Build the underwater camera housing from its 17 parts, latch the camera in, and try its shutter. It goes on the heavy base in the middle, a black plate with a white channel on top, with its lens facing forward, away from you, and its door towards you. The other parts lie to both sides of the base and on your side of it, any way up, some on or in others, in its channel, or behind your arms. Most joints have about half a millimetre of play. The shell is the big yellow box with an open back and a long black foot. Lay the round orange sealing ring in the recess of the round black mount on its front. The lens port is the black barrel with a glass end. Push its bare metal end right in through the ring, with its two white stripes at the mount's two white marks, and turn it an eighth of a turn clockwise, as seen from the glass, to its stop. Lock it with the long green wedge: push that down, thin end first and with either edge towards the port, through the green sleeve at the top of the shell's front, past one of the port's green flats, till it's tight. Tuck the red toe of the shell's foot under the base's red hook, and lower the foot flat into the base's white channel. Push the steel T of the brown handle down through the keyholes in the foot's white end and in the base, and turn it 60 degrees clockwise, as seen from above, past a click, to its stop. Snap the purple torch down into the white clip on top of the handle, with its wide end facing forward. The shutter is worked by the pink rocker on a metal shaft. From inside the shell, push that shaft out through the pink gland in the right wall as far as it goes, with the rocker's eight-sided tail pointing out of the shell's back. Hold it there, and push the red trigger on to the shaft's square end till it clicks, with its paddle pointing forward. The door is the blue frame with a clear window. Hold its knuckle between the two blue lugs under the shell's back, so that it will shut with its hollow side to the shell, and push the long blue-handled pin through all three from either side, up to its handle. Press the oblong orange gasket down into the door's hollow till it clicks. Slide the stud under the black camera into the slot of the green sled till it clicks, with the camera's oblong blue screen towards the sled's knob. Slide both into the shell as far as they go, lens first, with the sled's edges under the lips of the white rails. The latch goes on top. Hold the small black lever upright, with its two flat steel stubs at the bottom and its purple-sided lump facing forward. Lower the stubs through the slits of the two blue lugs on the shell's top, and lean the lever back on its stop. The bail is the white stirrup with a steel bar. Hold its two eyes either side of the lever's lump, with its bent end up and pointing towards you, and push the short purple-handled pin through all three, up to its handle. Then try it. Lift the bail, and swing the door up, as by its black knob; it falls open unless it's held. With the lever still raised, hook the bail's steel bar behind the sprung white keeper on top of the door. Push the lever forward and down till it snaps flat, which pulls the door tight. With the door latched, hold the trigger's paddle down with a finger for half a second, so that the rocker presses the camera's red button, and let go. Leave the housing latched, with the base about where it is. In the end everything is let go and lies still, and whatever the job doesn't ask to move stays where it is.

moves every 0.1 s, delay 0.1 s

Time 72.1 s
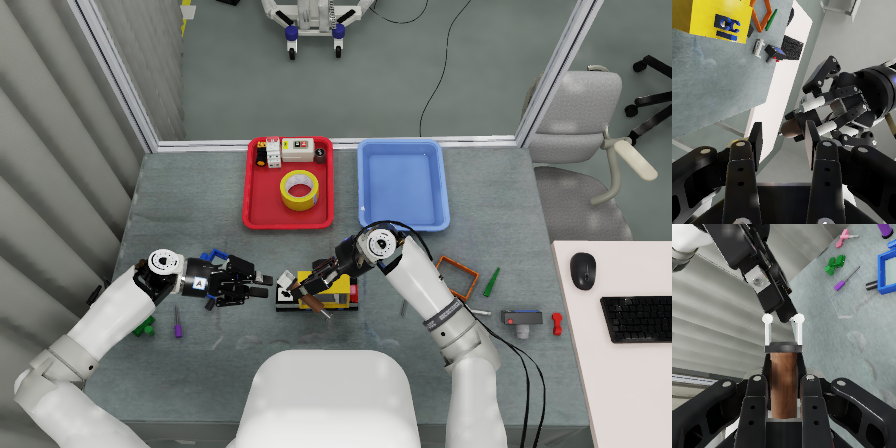C560 R481750350421553469517568571023e562735315 L469749354594535501467590472038e386721298

R503515501524486483490
R503512500518489486490
R501507500513491490490e501479509
R500503500507495495490e503483507
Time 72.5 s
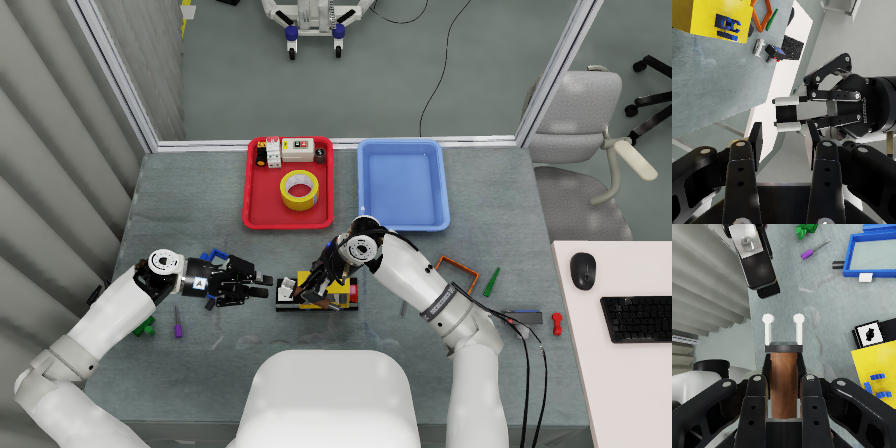C560 R483756351441577476516540590023e562727319 L469749354594535500467590472038e386721298

R502499502503499498490
hold
hold
hold
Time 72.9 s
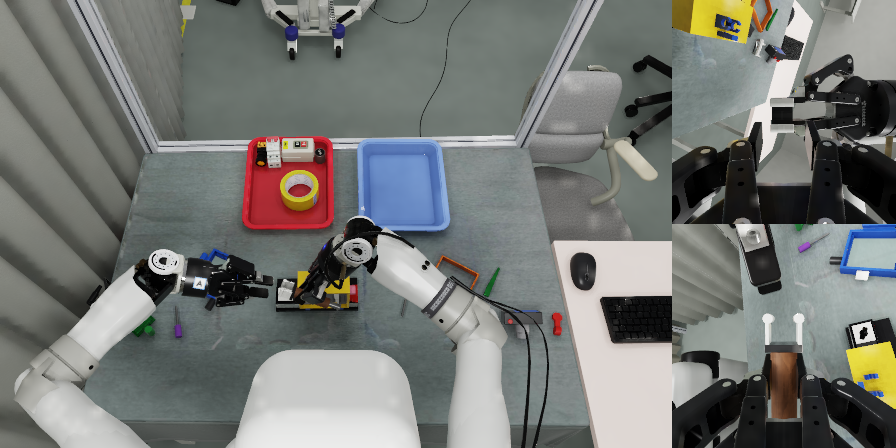C560 R483757351444580478514536592023e562724321 L469749354594535500467590472038e386721298

L512505500
L523510500
L524510498
L519508499
L514506499
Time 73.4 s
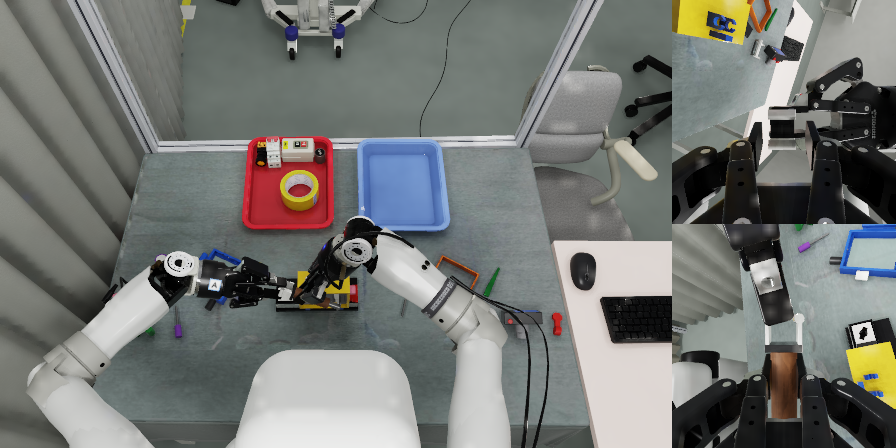C560 R483757351444580478515535592023e562724321 L476752354594534501467590472038e389723301

L510505499
L505503499500500500462
L502501499500500500462
L500501499500500500476
